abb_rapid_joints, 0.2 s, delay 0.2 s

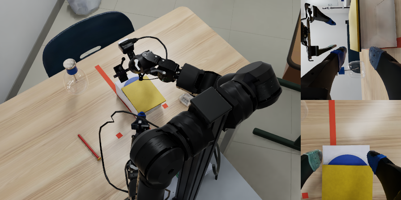R joints 40 2 -35 60 21 -32 -57, 438 -51 142, 57 -2 -82, -4 -100 -1, 70. L joints 7 -15 32 66 81 32 -12, 265 12 92, 77 -62 -13, -11 7 -99, 35. Camera -210 326 1150, 42 -31 -86, -59 -81 0
T_ROB_R: MoveAbsJ [40.1,1.7,-35.4,59.6,20.9,-32.1,-57.3], vmax, fine, tool0;
T_ROB_R: g_MoveTo 69.5;
T_ROB_L: MoveAbsJ [6.9,-15.1,31.6,65.8,80.7,32.2,-11.6], vmax, fine, tool0;
T_ROB_L: g_MoveTo 35.0;

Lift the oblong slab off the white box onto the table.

T_ROB_R: g_MoveTo 69.6;
T_ROB_L: MoveAbsJ [5.4,-16.6,35.0,65.9,79.8,31.8,-9.2], vmax, fine, tool0;
T_ROB_L: g_MoveTo 34.2;
